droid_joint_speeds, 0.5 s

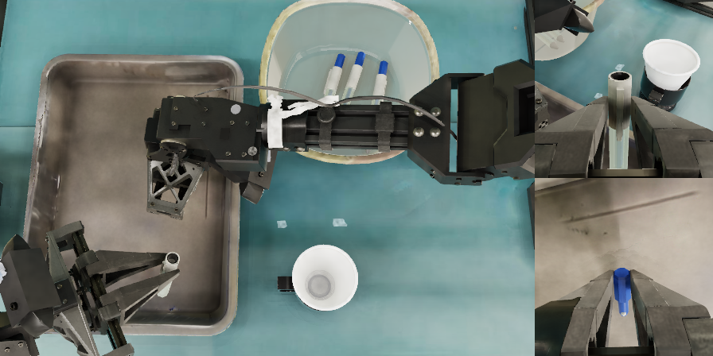R joints -6 50 -37 -1 70 -173, 61 121 31, 2 12 -99, -98 21 0, 11. L joints -45 -3 50 90 62 -139, -87 106 176, 40 -85 -34, -88 -46 11, 14. Camera -157 -4 812, 26 0 -97, 1 -100 0

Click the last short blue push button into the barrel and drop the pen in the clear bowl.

[0.00, 0.00, 0.00, 0.01, 0.00, 0.00, 1.00, 0.00, 0.00, 0.00, 0.00, 0.00, 0.00, 1.00]
